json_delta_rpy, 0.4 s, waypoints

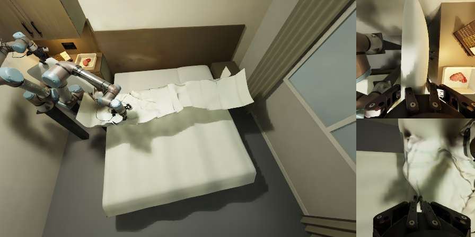R -388 -683 486, 20 -1 -98, 98 -8 20, 10. L 336 40 646, -1 -19 -98, 100 -8 0, 45. Camera -1200 -976 1695, 49 -15 -86, -22 -97 4

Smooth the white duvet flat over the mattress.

{"right": {"position": {"x": 133.6, "y": -5.0, "z": 92.3}, "rotation": {"roll": -0.2, "pitch": 2.0, "yaw": -0.4}, "grip": 0.00}, "left": {"grip": 0.07}}
